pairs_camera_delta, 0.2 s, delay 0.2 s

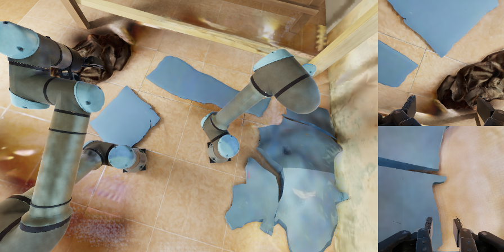R 718 -173 1059, 24 43 87, -87 -30 39, 33. L -428 -258 631, -10 -21 97, -99 10 -8, 88. Camera 980, 5 -31 -95

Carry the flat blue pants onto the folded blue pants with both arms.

R: position x=+6 y=+4 z=+12 rotation rx=+0.1 ry=+0.0 rz=+0.0 grip=-1
